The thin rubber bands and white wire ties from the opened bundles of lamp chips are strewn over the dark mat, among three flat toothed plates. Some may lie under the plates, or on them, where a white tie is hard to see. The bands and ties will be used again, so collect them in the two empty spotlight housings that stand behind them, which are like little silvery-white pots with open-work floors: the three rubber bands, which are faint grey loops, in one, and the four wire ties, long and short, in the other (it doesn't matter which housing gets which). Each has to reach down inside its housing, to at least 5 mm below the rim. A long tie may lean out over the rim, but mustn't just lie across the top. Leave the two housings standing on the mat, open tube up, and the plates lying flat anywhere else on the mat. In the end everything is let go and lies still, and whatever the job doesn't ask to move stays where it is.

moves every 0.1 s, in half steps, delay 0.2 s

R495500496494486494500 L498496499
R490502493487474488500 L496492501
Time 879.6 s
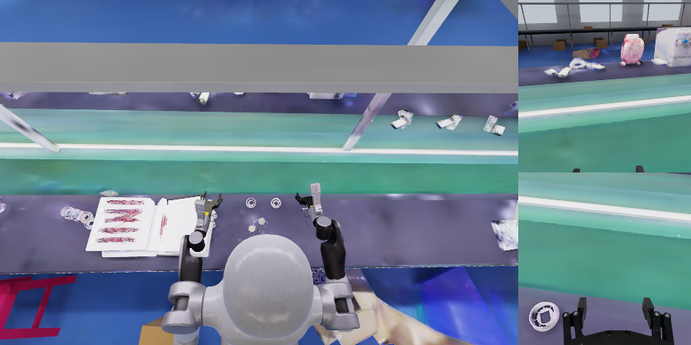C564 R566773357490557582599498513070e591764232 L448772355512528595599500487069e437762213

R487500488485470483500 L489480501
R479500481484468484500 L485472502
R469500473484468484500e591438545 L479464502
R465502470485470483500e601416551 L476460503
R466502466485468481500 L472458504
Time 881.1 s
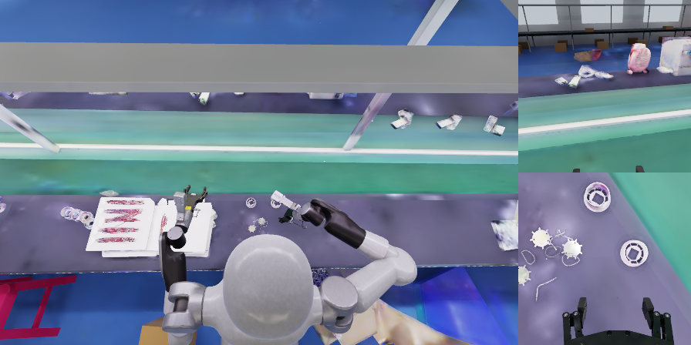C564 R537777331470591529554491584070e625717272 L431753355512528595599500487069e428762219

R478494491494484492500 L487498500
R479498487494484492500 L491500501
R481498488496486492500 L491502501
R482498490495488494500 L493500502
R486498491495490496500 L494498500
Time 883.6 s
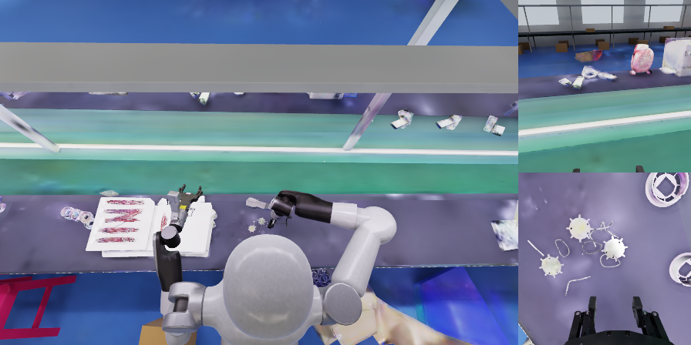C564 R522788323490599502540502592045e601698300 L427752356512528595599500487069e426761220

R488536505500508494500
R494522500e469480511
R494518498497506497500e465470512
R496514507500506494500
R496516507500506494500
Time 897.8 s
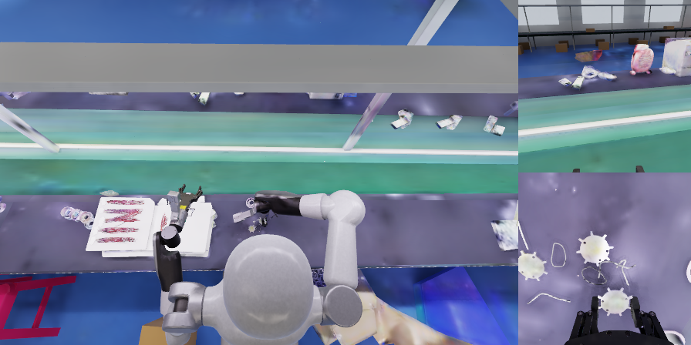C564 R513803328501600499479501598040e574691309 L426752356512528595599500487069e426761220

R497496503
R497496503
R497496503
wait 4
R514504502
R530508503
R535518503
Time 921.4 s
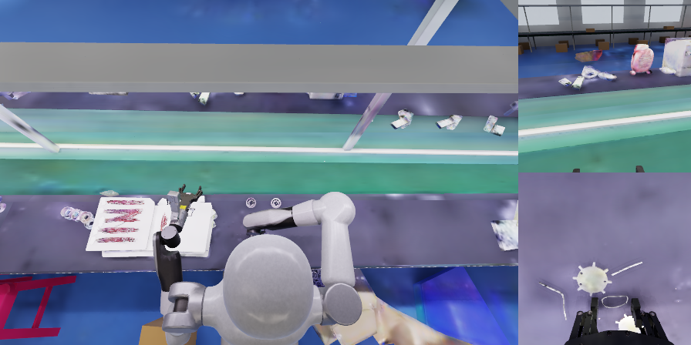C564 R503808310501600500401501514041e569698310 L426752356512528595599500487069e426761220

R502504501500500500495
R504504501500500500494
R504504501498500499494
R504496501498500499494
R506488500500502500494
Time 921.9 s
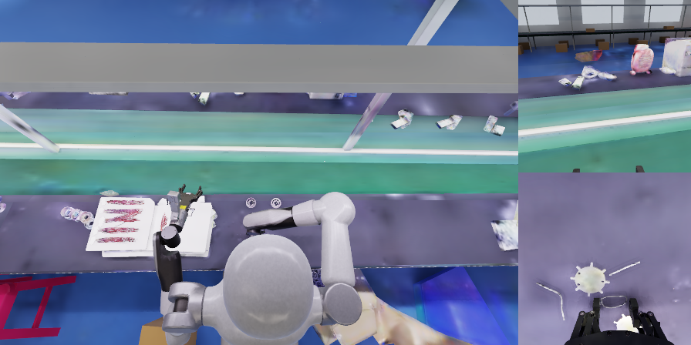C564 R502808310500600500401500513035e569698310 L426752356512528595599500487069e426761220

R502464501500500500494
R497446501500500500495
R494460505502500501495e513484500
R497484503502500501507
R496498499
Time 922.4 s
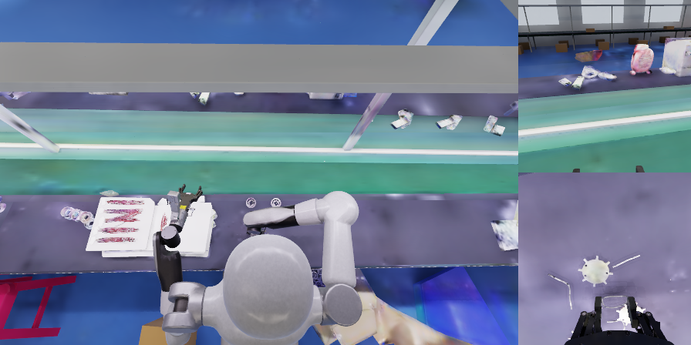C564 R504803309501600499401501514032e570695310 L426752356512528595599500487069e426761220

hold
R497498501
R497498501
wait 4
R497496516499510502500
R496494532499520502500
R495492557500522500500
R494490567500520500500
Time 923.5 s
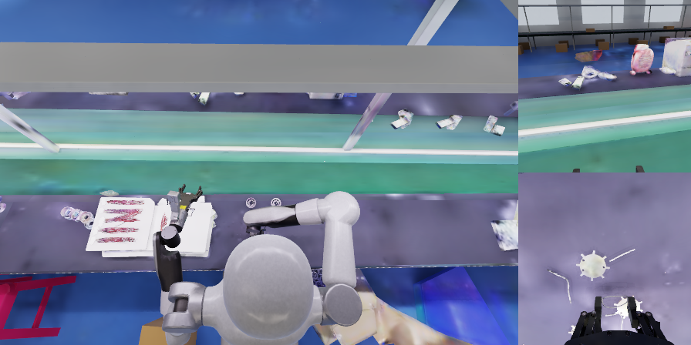C564 R503800311501600500401501516032e571695310 L426752356512528595599500487069e426761220

R492490567500516500500
R492494565500516500500
R489496568500516500500
R489496570500516500500e468502502
R489498570500516500500e464504501
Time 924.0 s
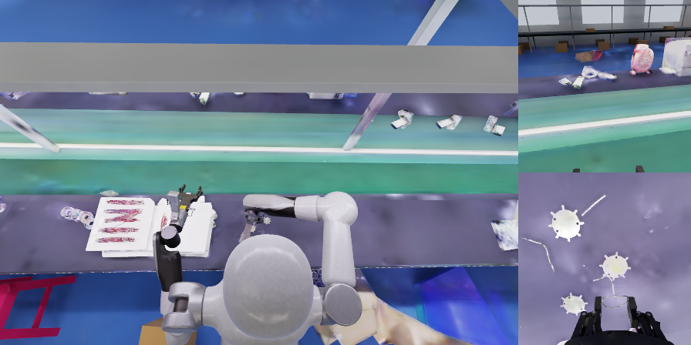C564 R501798328500600500406500534032e569696310 L426752356512528595599500487069e426761220

R491500575501516498500
R493504569501516498500
R492504539500510500500
R492504531498508499500
R493506536498510499500
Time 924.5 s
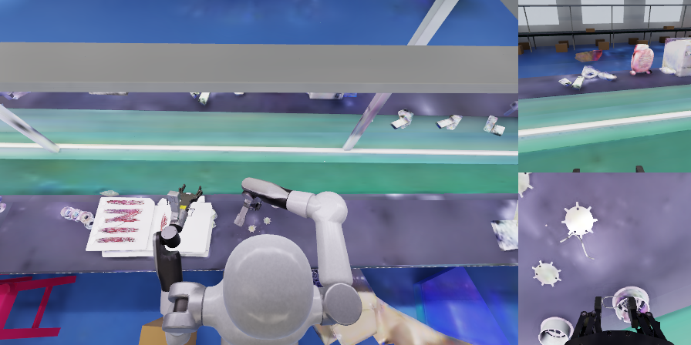C564 R499797346500600501411500546032e562699310 L426752356512528595599500487069e426761220

R493508536500510500500
R494508527500508500500
R495504522500506500500
R495504515
R495508509497506501500
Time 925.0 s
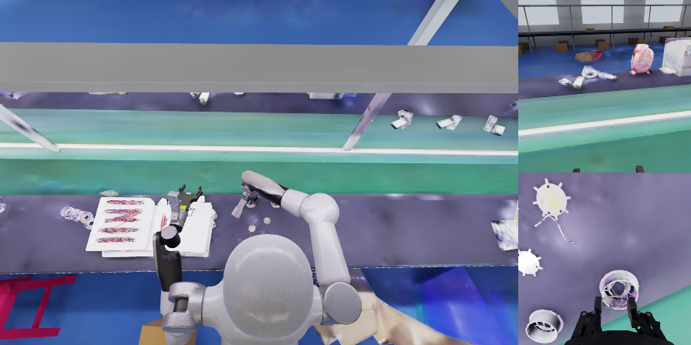C564 R498798354500600501415500553032e556702309 L426752356512528595599500487069e426761220

R497514503497510501500
R499516502500510500500
R497516501500510500500
R497516503500510500500
R497510501
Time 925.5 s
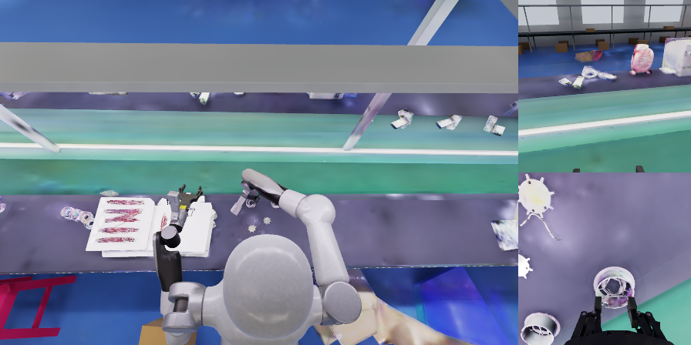C564 R498801357500600500419500559032e554705309 L426752356512528595599500487069e426761220

R497504497
hold
hold
hold
R499502497498500499514
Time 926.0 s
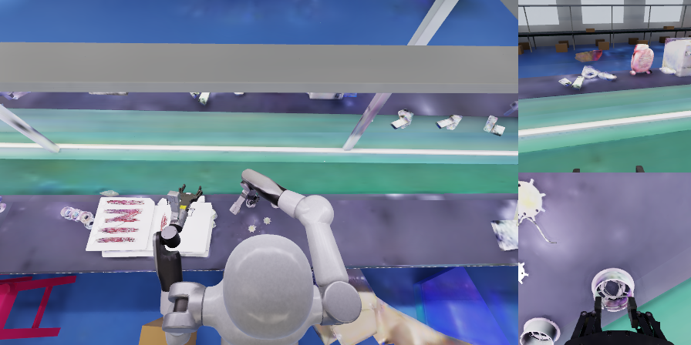C564 R498802357500600501421500562032e553706308 L426752356512528595599500487069e426761220

R498502499498500499510
R500502500500500500507
hold
hold
R503498503
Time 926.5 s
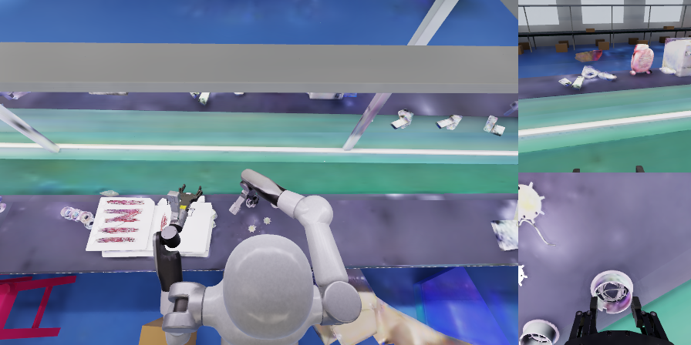C564 R497802357500600500421500562042e552706308 L426752356512528595599500487069e426761220

R502482492
R502466482
R499472456500506500469
R501486437500514500469
R501494425497516501479
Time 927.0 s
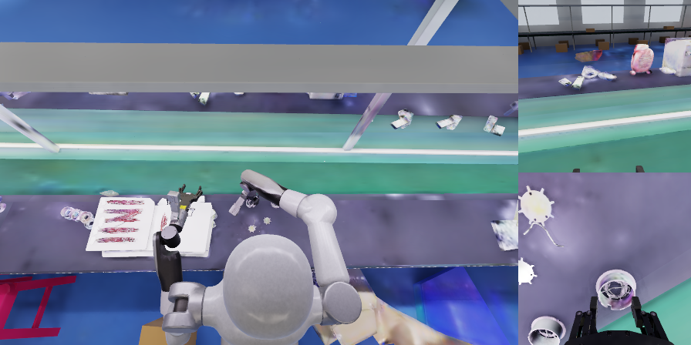C564 R498799354501600500422500563038e556703309 L426752356512528595599500487069e426761220

R498496451499510502495
R498498451499510502500
R499498437500514500500
R499498424498516499500
R498498447499510502500
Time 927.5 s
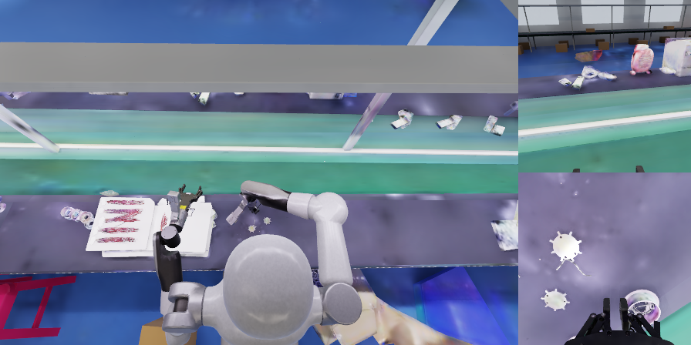C564 R498798339501600500431500572012e564700310 L426752356512528595599500487069e426761220

R498502447499510502500
R499506435499516502500
R498508420497516501500
R498506445497510501500
R498508445497510501500
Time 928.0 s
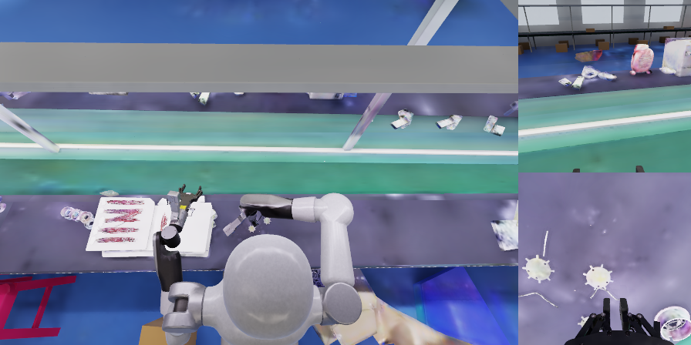C564 R498798324501600500442500581012e569701310 L426752356512528595599500487069e426761220

R499510437500514500500
R499512429498514499500
R498508441497510501500
R498506453497510501500
R497506461497510501500
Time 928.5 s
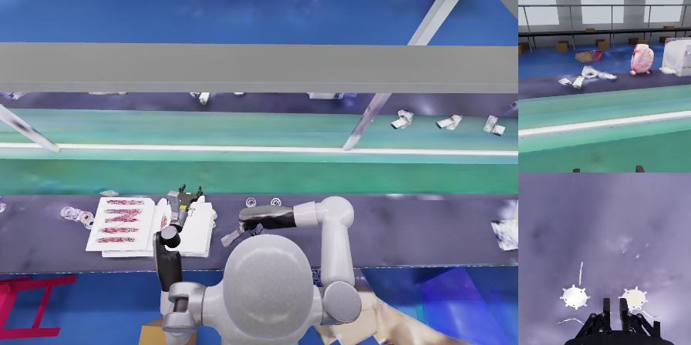C564 R498800311501600500451500587012e571706309 L426752356512528595599500487069e426761220

R498506468499508502500
R498504472499506502500e500506500
R499502477497506501500e497500501
R500500485
R498502485500502500500
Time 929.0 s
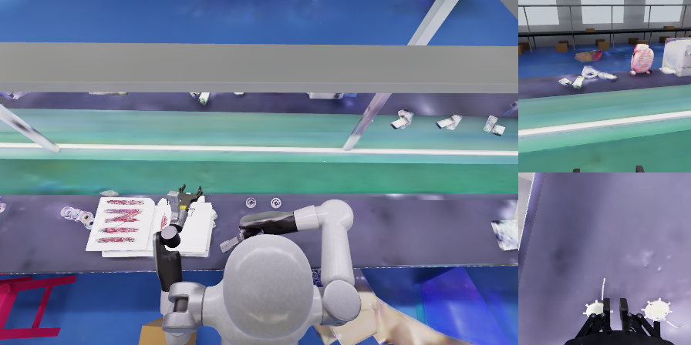C564 R498802301500600499459501591012e572711308 L426752356512528595599500487069e426761220

R497502482500504500500
R498502480e486476506
R499498491503500499500
R499498497
hold
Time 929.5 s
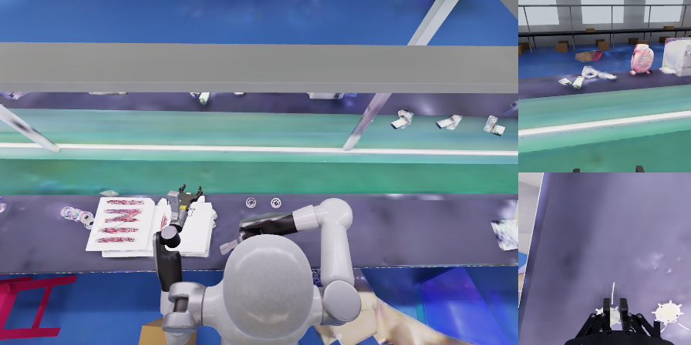C564 R498803298500600499462501593012e571709309 L426752356512528595599500487069e426761220

hold
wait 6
R499514497
R499528497
R499530497
R498524499
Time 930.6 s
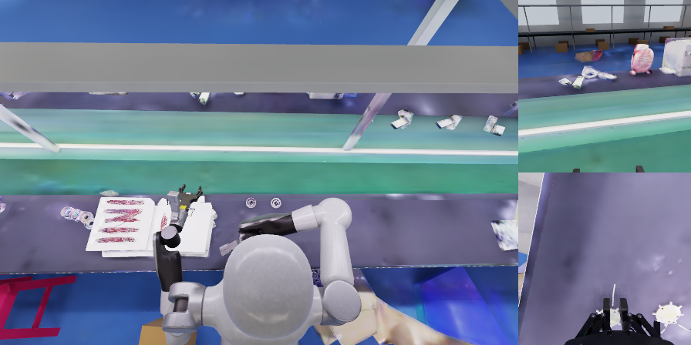C564 R498804298501600500462500592012e570709309 L426752356512528595599500487069e426761220

R497518501e489490503
R500516500e488484505
R502508507
R502506507
R503506505500502500495
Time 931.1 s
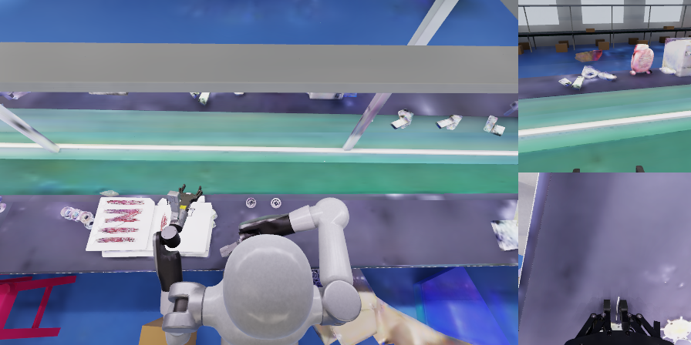C564 R498809297500600499462501592011e568709309 L426752356512528595599500487069e426761220

R503508505500502500495e491482503
R503508503500502500495e491482503
R504504499
R505504497
R505504497
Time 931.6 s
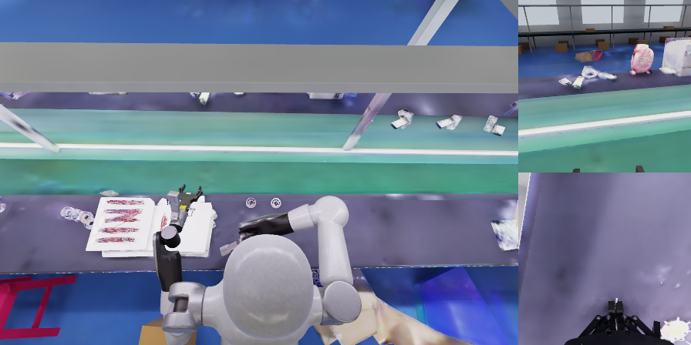C564 R497809298500600500463500593001e566707309 L426752356512528595599500487069e426761220

R505504497
R505504497
R505496497
R505488497
R503466499
R499448502e501448504
R497462503e497458503
R497484510
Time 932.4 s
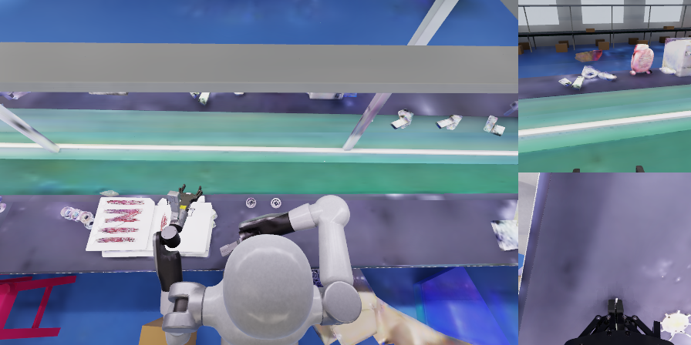C564 R498806297501600498463502593001e567704310 L426752356512528595599500487069e426761220

hold
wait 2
R510496516500490500500
R519494533500482500500
R532490558503484499500
R537490568503488499500
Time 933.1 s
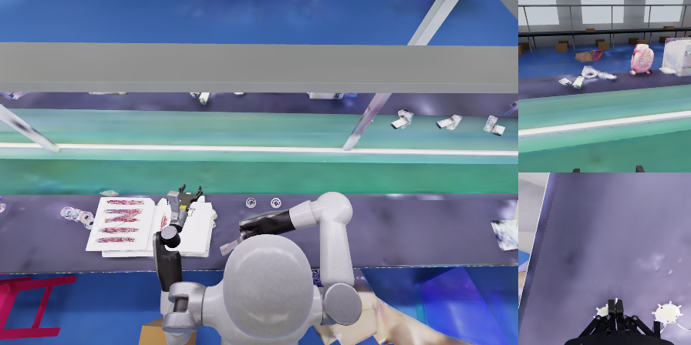C564 R499802299500600498458502591001e567697310 L426752356512528595599500487069e426761220

R542488574503490499500
R528492551502494501500
R528492553502494501500
R532492558500490500500
R540490573503490499500
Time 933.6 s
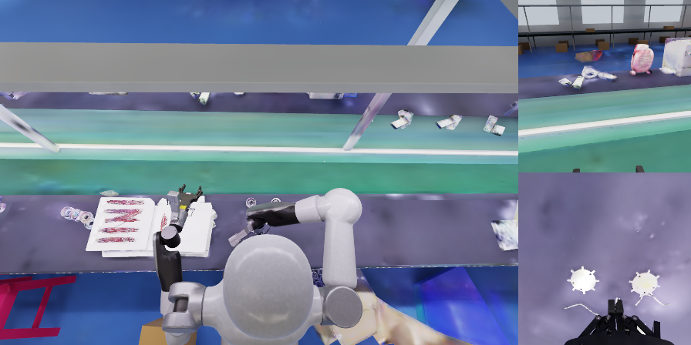C564 R507800312500600499448501585001e570687309 L426752356512528595599500487069e426761220

R530494551503494499500e526502498
R530496551502494501500e530510499
R531500554499492502500
R540500567500492500500
R529498549500494500500
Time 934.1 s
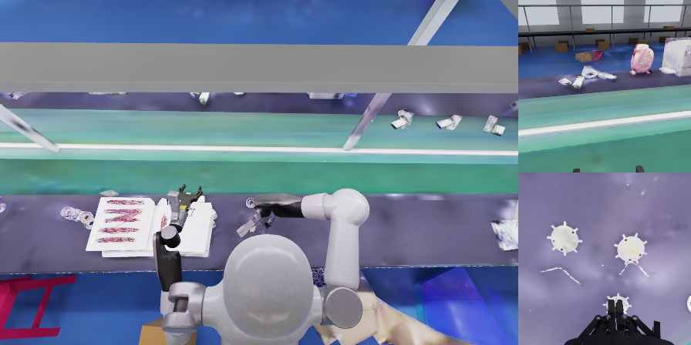C564 R513799324500600499440501580001e574685308 L426752356512528595599500487069e426761220

R528498551502494501500e521516498
R534498559502490501500e525522500
R538500564499492502500
R527500546500494500500
R526502544501494498500
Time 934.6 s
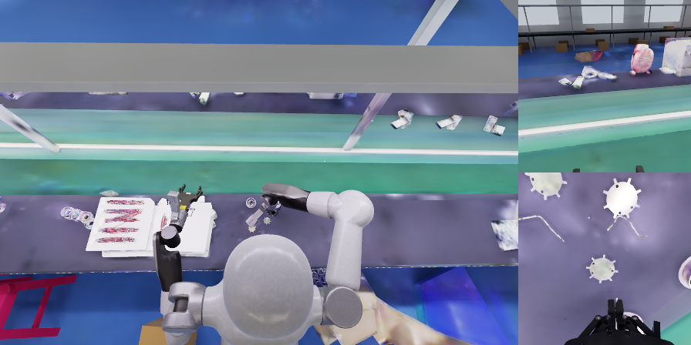C564 R522799338500600500433500574001e578686308 L426752356512528595599500487069e426761220

R527504542500492500500e512524502
R527504542500494500500e515528500
R520506531499496502500
R514504528
R514502521500498500500
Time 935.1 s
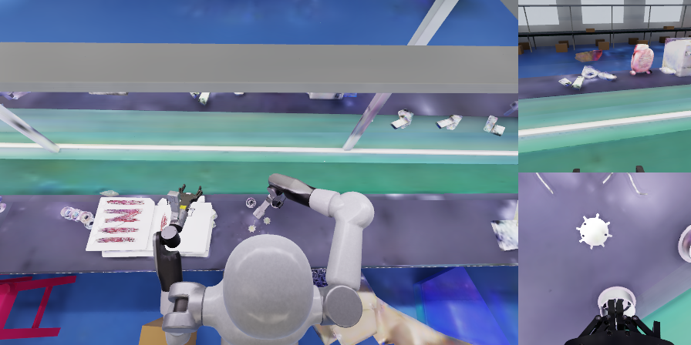C564 R529799350500600500427500568001e580690308 L426752356512528595599500487069e426761220

R510508514500494500500
R506512508500492500500
R505514506500494500500
R504514508500494500500e502520501
R504514508500494500500e502522501
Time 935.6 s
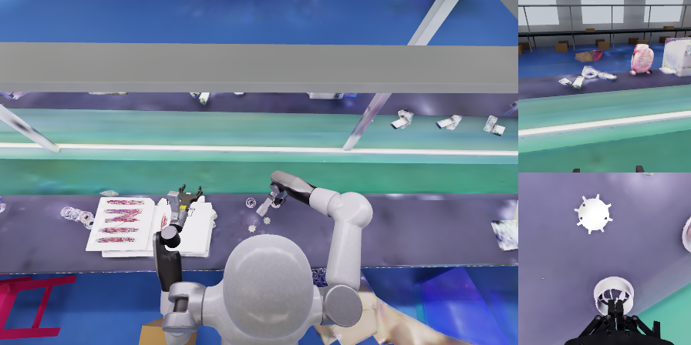C564 R531801354500600500424500565001e580692308 L426752356512528595599500487069e426761220

R503514505499496502500
R503508503
hold
hold
hold
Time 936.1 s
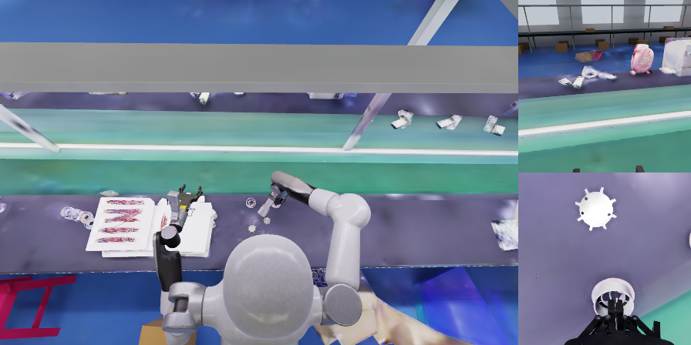C564 R531803355500600500421500561001e580695308 L426752356512528595599500487069e426761220

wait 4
R501498503500500500510
R502500501500500500510
R500500500500500500509
hold
hold
hold
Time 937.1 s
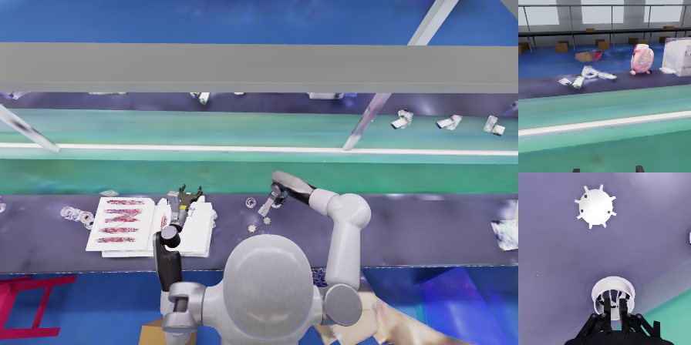C564 R532803355500600500421500562011e580695308 L426752356512528595599500487069e426761220

hold
R499484496
R498468493
R493468468500488500516
R486476443501474498516
R488486444501476498511
R490492445500478500500
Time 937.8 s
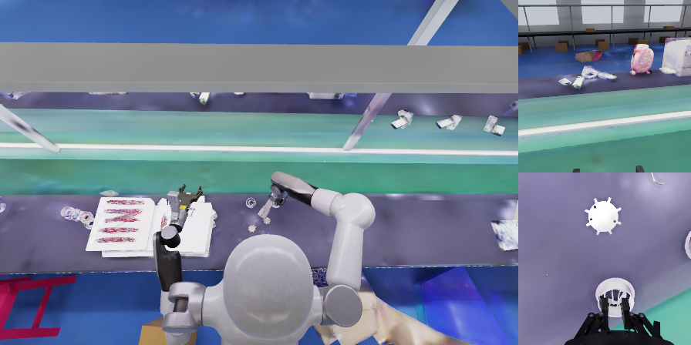C564 R530799350500600500417500556021e582692307 L426752356512528595599500487069e426761220

R489498436500476500500
R487498433498474499500e519498493
R487502433500474500500e516504495
R485506428499474502500
R484508430498476499500
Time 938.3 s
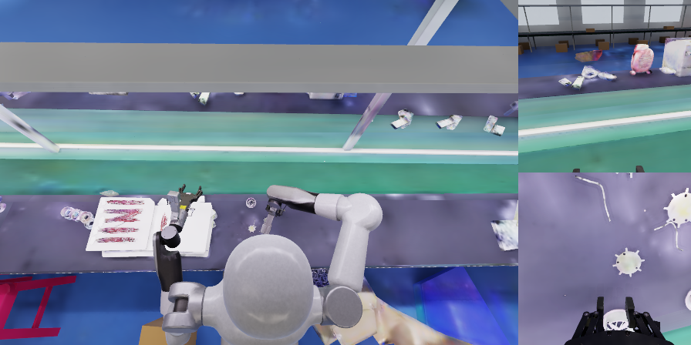C564 R527798335501600501407500536027e586688306 L426752356512528595599500487069e426761220

R487510435499476497500
R486510439500476500500
R488510444500478500500e502512501
R493508456500484500500e502514501
R493508462498486499500
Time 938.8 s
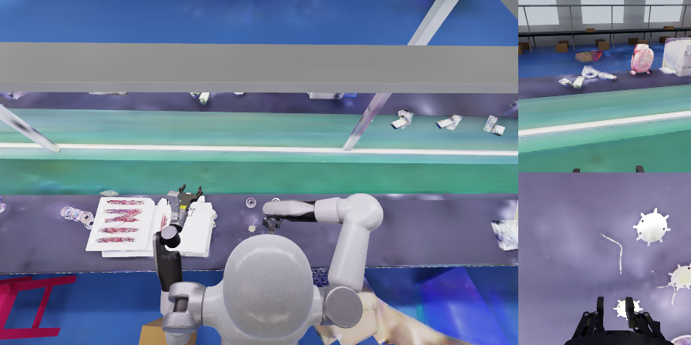C564 R523800320500600500402500517027e586688306 L426752356512528595599500487069e426761220

R494506471498486499500
R495506475498488499500
R498504480500490500500
R497504482500490500500
R497504482498492499500
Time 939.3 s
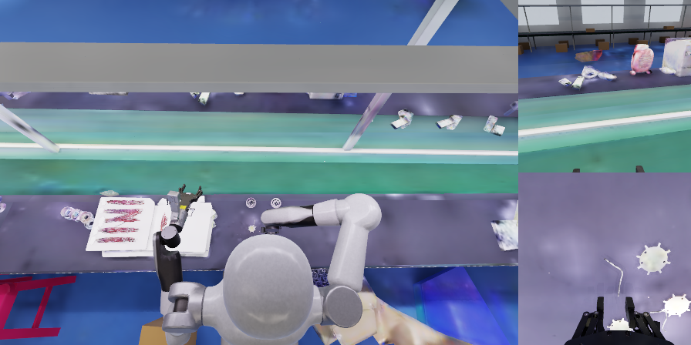C564 R521801311500600500400500504027e585689306 L426752356512528595599500487069e426761220

R497504482498492499500e502512501
R499504483500492500500e502512501
R498502487
R500500494
hold
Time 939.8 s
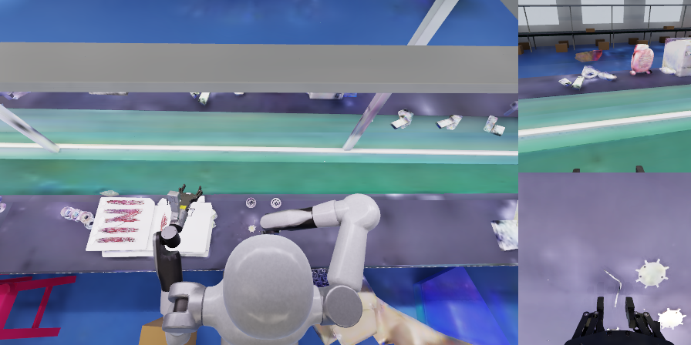C564 R520802308500600500400500497027e585690307 L426752356512528595599500487069e426761220

hold
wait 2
R500516500501484498500
R498530499501470496500
R499530497499480496500
R499524497
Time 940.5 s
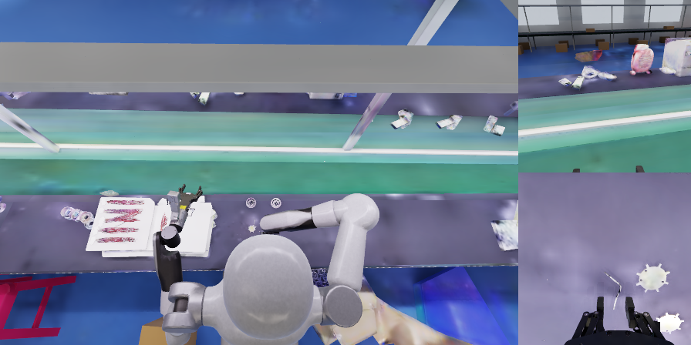C564 R520804307501600501401501489027e584691307 L426752356512528595599500487069e426761220

R500518500e504524501
R500514500e509524499
R500508500
R499504502
R502504501500502500495
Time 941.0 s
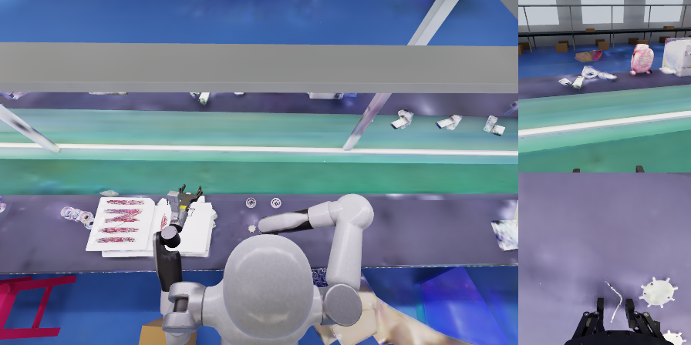C564 R520808307502600501401502483027e582695308 L426752356512528595599500487069e426761220

R502506501500502500495
R504506501500500500494
R506504502500500500494
R506504502501502498494
R506504502501502498494
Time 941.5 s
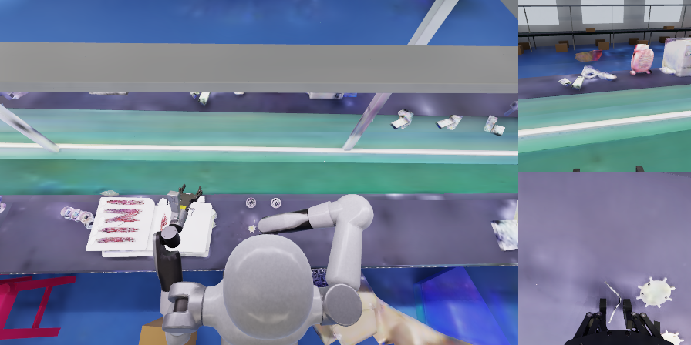C564 R519808307501600501401501484020e582696308 L426752356512528595599500487069e426761220

R504496501499500497494
R506488502499500497495
R501466503500500500495
R499448502502500501507
R499462504
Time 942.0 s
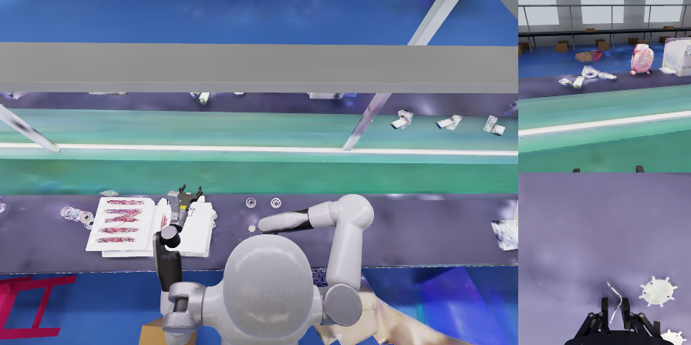C564 R520807307502600500401502484016e583695307 L426752356512528595599500487069e426761220

R501486504
hold
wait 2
R503496509493514502500
R505494518488528505500
R509492545487534507500
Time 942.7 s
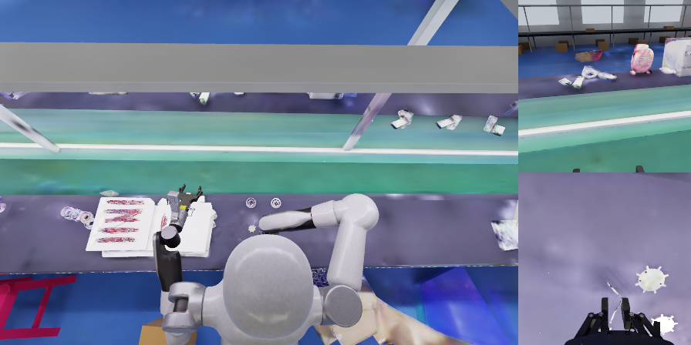C564 R520801307502600500401502486016e585691307 L426752356512528595599500487069e426761220

R511488558486534506500
R513486571487534507500
R514486576488532505500
R512492554492522504500
R510494554492522504500
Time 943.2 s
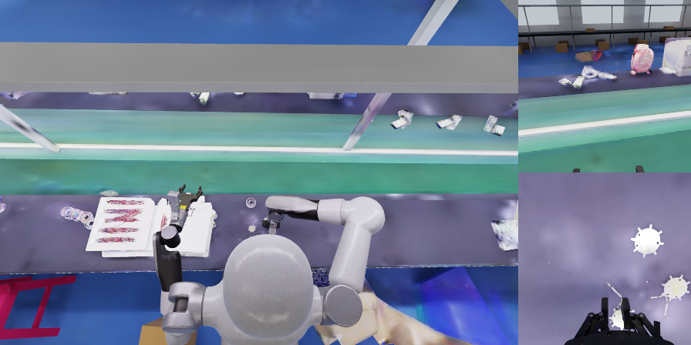C564 R522798319495599487401497514016e590693305 L426752356512528595599500487069e426761220

R512494560488528505500
R510496554492522504500
R509500551492520504500
R511502560488526505500
R509502551492520504500
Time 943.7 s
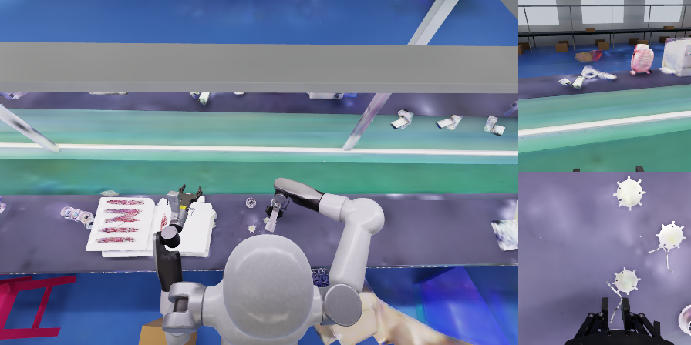C564 R525797331489598482406495533016e591695305 L426752356512528595599500487069e426761220

R508502547493518502500
R506500548491522503500e470506509
R507502550492522504500e468506509
R509502532496510501500
R505504523496510501500
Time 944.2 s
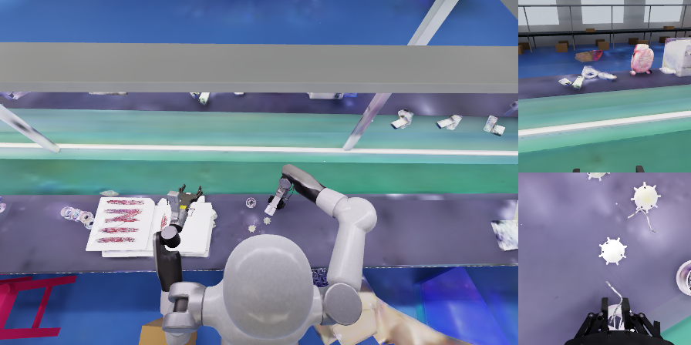C564 R528796345480595475415496553016e586699307 L426752356512528595599500487069e426761220

R502506521493514502500
R503506524495514503500
R502506520495512503500
R500504515496510501500e477500505
R498504512497506501500e477494505
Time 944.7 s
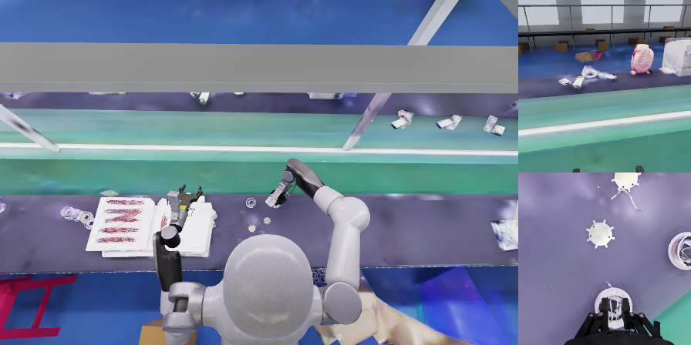C564 R530797351476593474422497562016e582702308 L426752356512528595599500487069e426761220

R503506511496510501500
R501510509492520504500
R501516504491522503500
R501510503495512503500
R499504502
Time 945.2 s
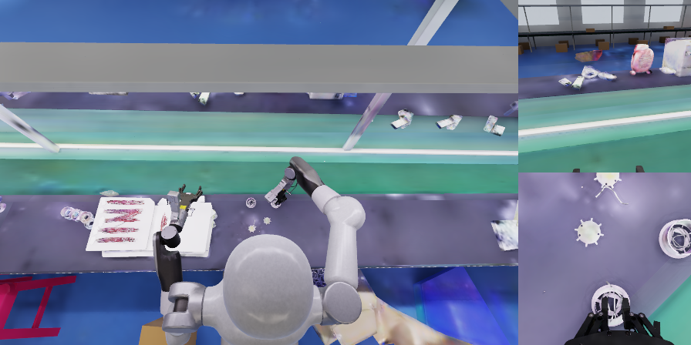C564 R529799353470591472430499571016e579703308 L426752356512528595599500487069e426761220

hold
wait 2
R500508500
R502518501
R503516499
R499510497
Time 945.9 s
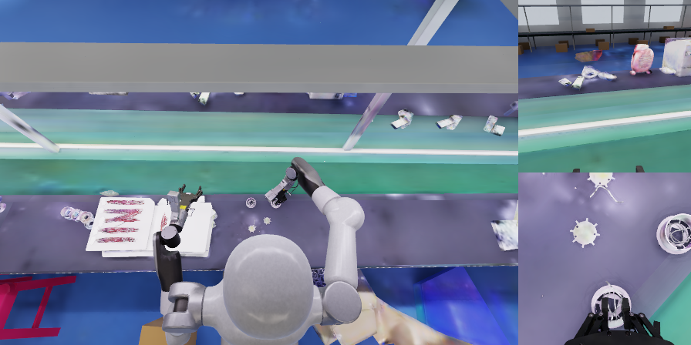C564 R530800354468591472433500574016e579705308 L426752356512528595599500487069e426761220

R500504500501500498514
R500504500501500498511
R500502500500500500507
hold
hold
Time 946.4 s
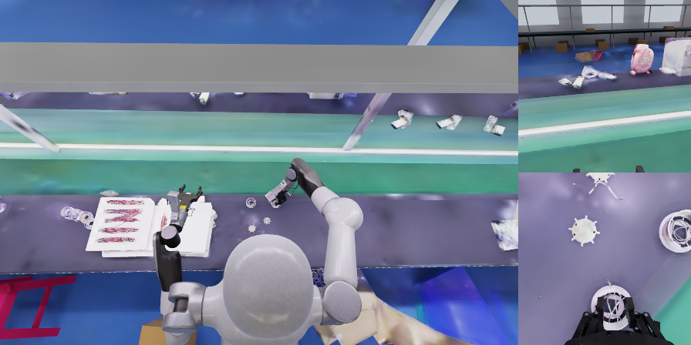C564 R530802354469591472433500574027e578706308 L426752356512528595599500487069e426761220

hold
R497488497
R494474492
R476472476504508493526e521442500
R462478461509516486526e524430497
